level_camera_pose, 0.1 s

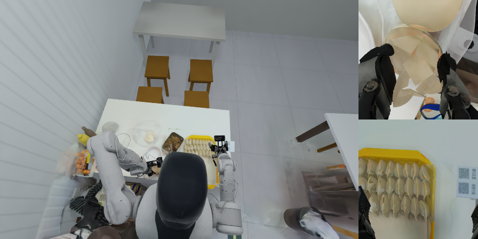R 301 1146 402, -1 58 81, 100 -3 3, 120. L -170 1268 230, 33 94 9, 24 0 -97, 44. Camera 1364, 2 89 46, 100 -2 0
R575787350499558581600497503120 L458817307533594509524500403044

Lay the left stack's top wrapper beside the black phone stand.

L456815308533594510528500404042
